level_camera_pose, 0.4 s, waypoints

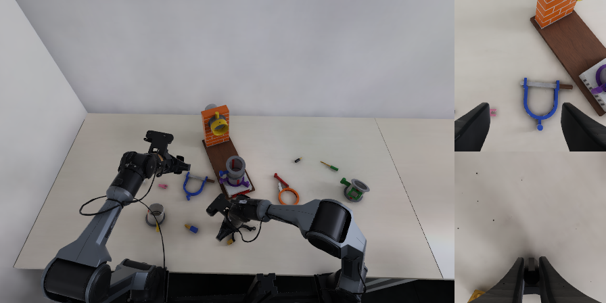R 10 907 305, -13 99 11, 64 0 77, 12. L -182 698 442, 13 82 55, 98 -1 -21, 60. Camera 929, 0 82 57, 100 0 0
R502727326487599511564500577012 L454674361513582555598499479060

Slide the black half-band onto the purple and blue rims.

R503727326488599511564499577024 L454674360513582555598499479061
